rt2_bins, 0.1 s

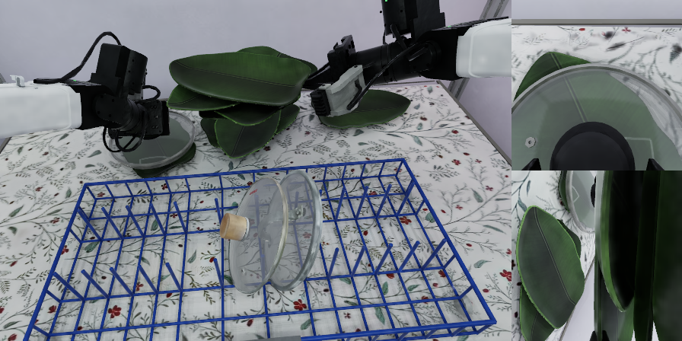R 530 -116 181, 38 82 -41, 27 33 91, 2. L 595 207 64, 72 3 -69, 3 -100 -2, 72. Camera 37 -11 486, 69 -1 -73, -6 -100 -3

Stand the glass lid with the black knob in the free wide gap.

0 128 128 128 128 128 128 255 128 128 128 128 128 128 174
